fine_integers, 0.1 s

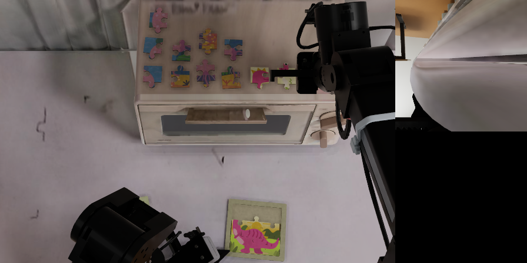R 483 -205 249, 50 -2 -87, 4 100 -1, 20. L 262 -49 12, 40 -84 -37, 90 43 1, 0. Camera 7 3 1112, 41 -1 -91, -3 -100 0
48328,-20464,24918,460,26202,-207,1965,26169,-4947,1158,10878,17067,-7279,0

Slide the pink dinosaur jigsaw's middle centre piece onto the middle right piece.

48188,-20392,24934,383,26283,-181,2002,26045,-4648,564,10893,17355,-7191,0
